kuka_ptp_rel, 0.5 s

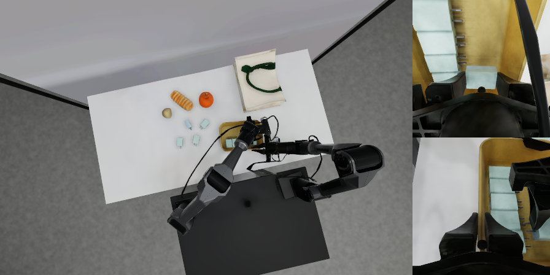R joints -5 121 -26 99 51 -3, 230 -127 63, 12 78 -61, 99 -11 5, 8. L joints -50 146 -117 -10 52 52, 334 -128 57, 5 -27 -96, 99 -10 8, 47. Camera 291 124 895, 6 -1 -100, -20 -98 -1

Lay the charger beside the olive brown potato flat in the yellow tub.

R: GRIP(2.1)
L: PTP_REL {A1 -0.05, A2 -0.10, A3 0.19, A4 0.16, A5 -0.19, A6 -0.51}
L: GRIP(41.0)
